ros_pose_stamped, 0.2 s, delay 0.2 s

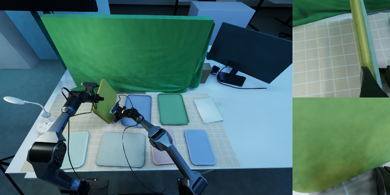R 472 192 13, 34 67 -66, 91 -42 4, 0. L 469 280 225, 60 -1 -80, -9 -99 -5, 26. Camera -43 -36 870, 63 -2 -78, 0 -100 2
right_pose: {position: {x: 0.4721, y: 0.1925, z: 0.0126}, orientation: {x: -0.762, y: -0.499, z: -0.357, w: 0.207}}
right_gripper: {position: 0.0000}
left_pose: {position: {x: 0.4689, y: 0.2801, z: 0.2247}, orientation: {x: -0.947, y: 0.053, z: -0.317, w: 0.011}}
left_gripper: {position: 0.0259}

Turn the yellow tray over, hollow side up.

right_pose: {position: {x: 0.4623, y: 0.2023, z: 0.0214}, orientation: {x: -0.742, y: -0.517, z: -0.368, w: 0.216}}
left_pose: {position: {x: 0.4674, y: 0.2677, z: 0.2121}, orientation: {x: -0.952, y: 0.045, z: -0.300, w: 0.033}}
left_gripper: {position: 0.0222}
